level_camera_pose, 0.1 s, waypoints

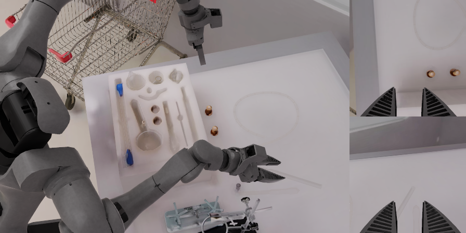R 344 1178 559, 83 55 11, 11 4 -99, 46. L 101 1087 980, 20 98 3, 12 0 -99, 44. Camera 1336, 0 84 55, 100 0 0
R586794390583555511511504401046 L525772495520598503512500401044

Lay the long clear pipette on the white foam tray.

R590797393583555511510505401046 L525772495520598502512500401045
